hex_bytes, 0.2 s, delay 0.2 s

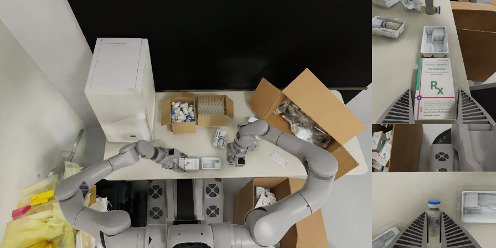R 269 1284 417, -2 100 -1, -100 -2 -1, 22. L 13 1311 397, 64 77 2, 2 0 -100, 81. Camera 1335, 1 90 44, 100 -1 0

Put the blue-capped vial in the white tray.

7E18FA7F97B78324D9D818008008008008008005AF
